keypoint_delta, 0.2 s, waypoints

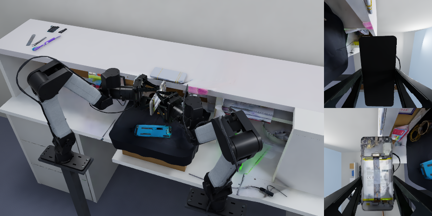R -9 781 913, -68 2 73, 1 100 -2, 69. L -24 782 945, 99 1 -11, 1 -100 0, 69. Camera 1144, 0 67 74, 100 0 0

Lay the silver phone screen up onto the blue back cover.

R500500500500508500500490500 L500500500500514500500487500
